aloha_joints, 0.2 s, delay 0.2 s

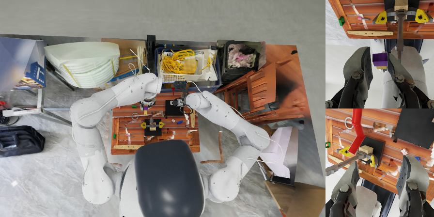R joints -14 -44 11 -105 15 42 58, 445 -63 279, 25 45 -86, 26 -88 -39, 55. L joints -26 -75 35 -84 -49 48 -72, 401 110 311, -15 16 -98, -4 -99 -16, 21. Camera 73 3 1325, 30 1 -95, 4 -100 0
[-0.460, -1.312, 0.614, -1.470, -0.850, 0.838, -1.261, 0.17, -0.245, -0.766, 0.193, -1.840, 0.266, 0.727, 1.008, 0.43]

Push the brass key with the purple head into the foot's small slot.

[-0.303, -1.380, 0.631, -1.306, -0.987, 0.693, -1.169, 0.03, -0.245, -0.766, 0.193, -1.840, 0.266, 0.726, 1.008, 0.44]
